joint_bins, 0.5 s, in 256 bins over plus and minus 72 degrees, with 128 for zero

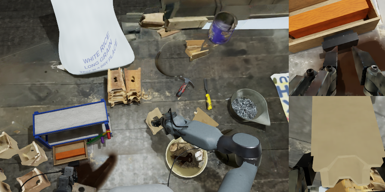R joints -5 54 -69 77 -93 24 -20, 559 -116 132, 44 24 -87, -48 87 0, 68. L joints 95 -87 -55 -98 14 20 28, 299 379 87, 64 4 -77, -9 -99 -13, 21. Camera 68 -4 1494, 43 -3 -90, -5 -100 1

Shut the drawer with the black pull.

128 128 128 128 128 128 128 120 130 127 133 141 99 109 108 50
